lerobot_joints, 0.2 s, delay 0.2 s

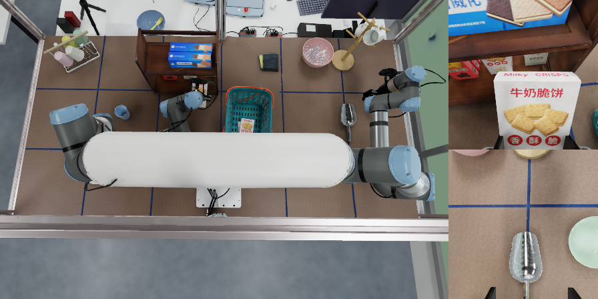R joints 96 -95 96 -95 141 -8, 445 -833 237, 2 13 -99, 0 -99 -13, 87. L joints -27 -127 -115 -81 -82 -65, 463 114 228, 46 -1 -89, -11 -99 -5, 75. Camera -152 -17 1611, 22 -1 -98, 0 -100 1
{"right_j1.pos": 96.0, "right_j2.pos": -95.3, "right_j3.pos": 96.0, "right_j4.pos": -94.7, "right_j5.pos": 141.1, "right_j6.pos": -7.5, "right_grip.pos": 100, "left_j1.pos": -27.1, "left_j2.pos": -126.6, "left_j3.pos": -114.6, "left_j4.pos": -80.9, "left_j5.pos": -82.2, "left_j6.pos": -64.7, "left_grip.pos": 85}

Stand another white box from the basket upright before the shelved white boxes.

{"right_j1.pos": 96.0, "right_j2.pos": -95.3, "right_j3.pos": 96.0, "right_j4.pos": -94.7, "right_j5.pos": 141.1, "right_j6.pos": -7.5, "right_grip.pos": 100, "left_j1.pos": -21.3, "left_j2.pos": -115.4, "left_j3.pos": -90.4, "left_j4.pos": -128.3, "left_j5.pos": -44.2, "left_j6.pos": -67.0, "left_grip.pos": 85}
